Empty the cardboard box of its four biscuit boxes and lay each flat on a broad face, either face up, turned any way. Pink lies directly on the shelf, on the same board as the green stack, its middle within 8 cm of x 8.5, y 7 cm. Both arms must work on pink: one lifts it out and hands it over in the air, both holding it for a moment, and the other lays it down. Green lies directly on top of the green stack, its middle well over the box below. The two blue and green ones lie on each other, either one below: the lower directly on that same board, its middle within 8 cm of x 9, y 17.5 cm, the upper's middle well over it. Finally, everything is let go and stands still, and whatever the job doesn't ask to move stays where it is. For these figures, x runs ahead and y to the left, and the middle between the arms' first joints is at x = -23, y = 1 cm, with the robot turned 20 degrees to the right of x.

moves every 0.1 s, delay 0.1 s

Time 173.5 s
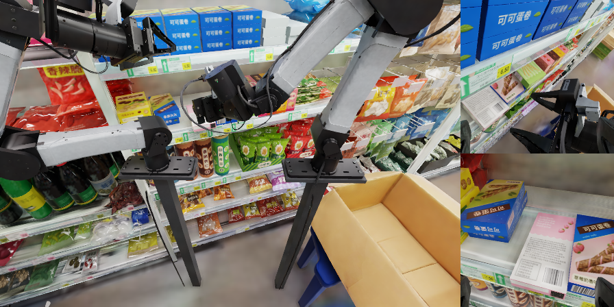C540 R479577400448535578583502555089 L458535384561539569579461452089

R511495500503503500500
R511495500503503500500
R511496500503503500500
R511495500503503500500
R511495500503503501500
R510495500503502501500
R510495500503503500500
R510495500503502501500
R510495500503503501500
R510495500503503501500
R510495500503503501500
R510495500503503501500
R510495500503503501500
R509495500503502501500
R506496500
R503497500
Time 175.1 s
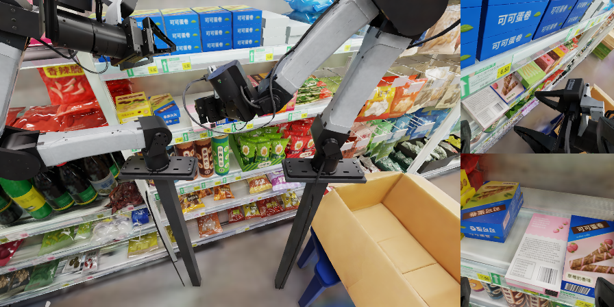C540 R482576399449534579584500554089 L458535384561539569579461452089

R501497500
R501498500
R500498500
R500498500
R500498500
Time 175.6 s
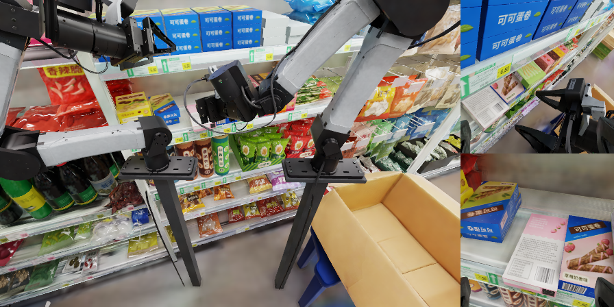C540 R482576400450533580585500553089 L458535384561539569579461452089

R500497500
R500497500
R500498500
R500497500
R500497500
